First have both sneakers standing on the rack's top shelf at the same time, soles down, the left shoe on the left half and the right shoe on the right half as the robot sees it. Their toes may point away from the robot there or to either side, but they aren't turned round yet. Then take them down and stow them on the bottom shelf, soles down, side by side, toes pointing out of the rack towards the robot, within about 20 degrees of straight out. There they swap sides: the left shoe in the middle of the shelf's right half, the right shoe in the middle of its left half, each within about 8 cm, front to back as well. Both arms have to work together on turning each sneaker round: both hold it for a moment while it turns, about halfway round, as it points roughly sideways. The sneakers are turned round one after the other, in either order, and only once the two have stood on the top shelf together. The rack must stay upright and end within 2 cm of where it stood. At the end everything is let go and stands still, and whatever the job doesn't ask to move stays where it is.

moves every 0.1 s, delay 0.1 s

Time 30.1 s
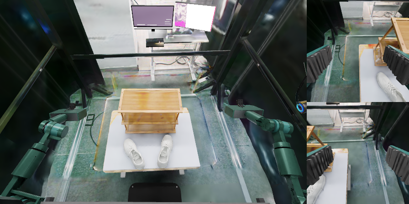C555 R614692375502564577600498498081e614647246 L380698372501568574600498500080e378647246 E500554

B519498499
B519498500
B519498500
B520498499
B520498500
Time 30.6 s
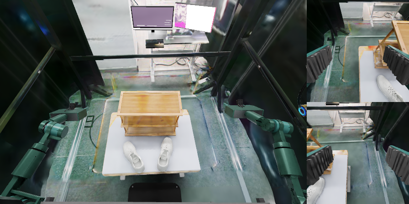C554 R619685378503564577600498498081e619640250 L386690375501568574600498500080e384639249 E500554

B520498500
B519497500
B519497500
B519498499
B519498499
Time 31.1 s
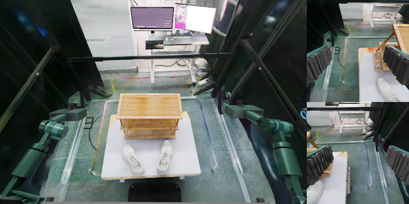C555 R615687379502564577600498498081e615642250 L382693375501568574600498501080e380642249 E500554

B519498500
B519498500
B519498499
B519498499
B514498500
